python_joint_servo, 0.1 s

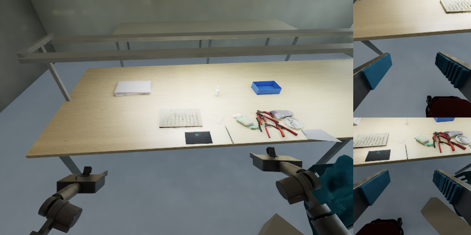R joints 114 -87 73 77 -6 -53 -158, 522 -384 205, 75 -1 -66, -3 -100 -2, 74. L joints -78 -88 105 -101 18 44 -23, 465 384 143, 74 2 -68, 1 -100 -1, 74. Torso joints 305. Base. Camera 58 1 864, 74 1 -67, 1 -100 -1
right.servo_j([1.993, -1.525, 1.281, 1.337, -0.113, -0.925, -2.756])
right.gripper.move(0.074)
left.servo_j([-1.364, -1.531, 1.833, -1.761, 0.321, 0.768, -0.403])
left.gripper.move(0.074)
torso.move(0.305)
base.move(0.000, 0.000, 0.000)

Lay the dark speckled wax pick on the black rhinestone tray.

base.move(0.010, -0.003, 0.015)
